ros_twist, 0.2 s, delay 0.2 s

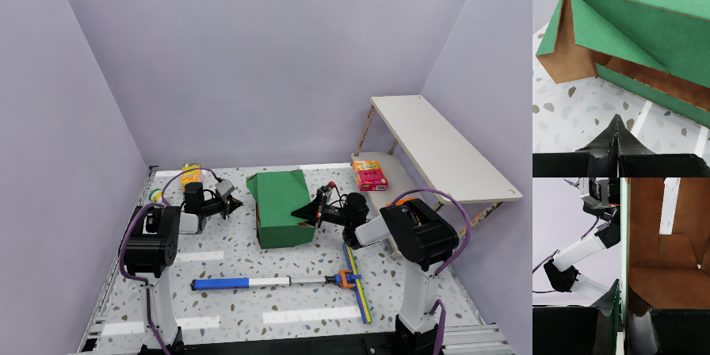R 368 -52 144, 37 93 -1, -1 -1 -100, 3. L 478 137 70, 49 -85 -22, -87 -49 -1, 0. Camera -89 68 812, 68 -4 -73, -6 -100 0

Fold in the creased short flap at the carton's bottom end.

right_twist: {linear: {x: 0.000, y: 0.000, z: 0.000}, angular: {x: 0.00, y: 0.00, z: 0.00}}
right_gripper: {position: 0.000}
left_twist: {linear: {x: 0.107, y: -0.003, z: -0.001}, angular: {x: -0.04, y: -0.03, z: -0.01}}
left_gripper: {position: 0.000}
